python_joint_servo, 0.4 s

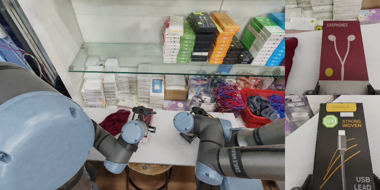R joints -19 -70 -158 -57 62 121, 294 -251 23, 36 -38 -85, -72 -69 0, 88. L joints -124 -99 -154 13 103 -22, 294 20 43, 54 -9 -84, -16 -99 0, 65. Camera -119 -6 773, 66 4 -75, 4 -100 -2
right.servo_j([-0.340, -1.228, -2.759, -0.994, 1.085, 2.104])
right.gripper.move(0.088)
left.servo_j([-2.169, -1.736, -2.680, 0.233, 1.803, -0.379])
left.gripper.move(0.065)

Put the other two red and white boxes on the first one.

left.servo_j([-2.167, -1.752, -2.683, 0.255, 1.800, -0.374])
left.gripper.move(0.087)
